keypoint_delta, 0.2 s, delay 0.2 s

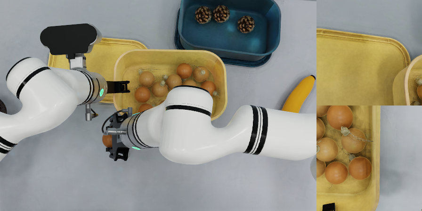R -63 738 130, -36 93 9, 2 10 -99, 36. L -59 768 248, 25 92 30, 97 -25 -2, 4. Camera 857, 4 96 26, 100 -4 0

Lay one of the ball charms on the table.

R429558477486494486481490528 L500500500496501500504499500
